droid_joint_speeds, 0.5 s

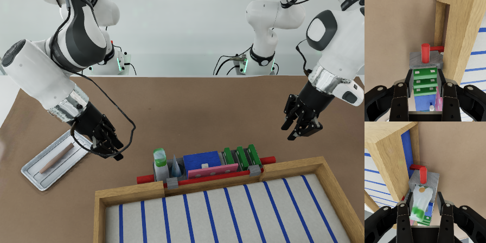R joints -4 18 15 -94 27 125 75, 691 -188 239, 18 47 -86, -95 -15 -28, 46. L joints -16 4 7 -105 -16 122 -96, 635 304 247, 18 -25 -95, 98 15 14, 39. Camera 1060 -13 860, -60 1 -80, 1 100 0

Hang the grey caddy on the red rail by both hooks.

[0.00, 0.00, 0.00, 0.00, 0.00, 0.00, 0.00, 0.49, 0.02, 0.00, -0.02, 0.00, 0.00, 0.00, 0.00, 0.55]
